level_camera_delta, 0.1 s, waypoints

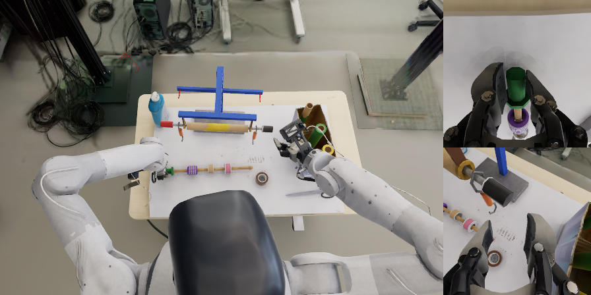R 206 942 443, -51 47 72, 82 0 58, 39. L -227 1192 405, 0 100 9, -5 -9 99, 21. Camera 1213, 1 92 40, 100 -1 0

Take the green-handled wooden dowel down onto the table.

R500500500500500500499 L499502499500500500479
